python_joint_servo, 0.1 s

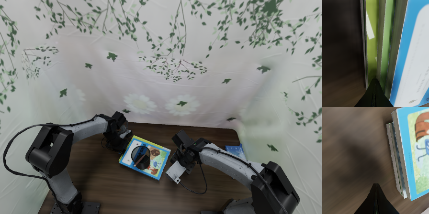R joints 41 84 52 -45 -8 -104, 199 -111 74, 8 26 -96, 53 80 27, 0. L joints -21 102 64 -53 16 -2, 268 170 41, -10 -26 -96, -30 -91 27, 0. Camera -112 -33 826, 68 2 -73, 6 -100 3
right.servo_j([0.723, 1.460, 0.911, -0.781, -0.148, -1.822])
right.gripper.move(0.000)
left.servo_j([-0.359, 1.772, 1.120, -0.919, 0.279, -0.035])
left.gripper.move(0.000)

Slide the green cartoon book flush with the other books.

left.servo_j([-0.367, 1.773, 1.119, -0.918, 0.290, -0.038])
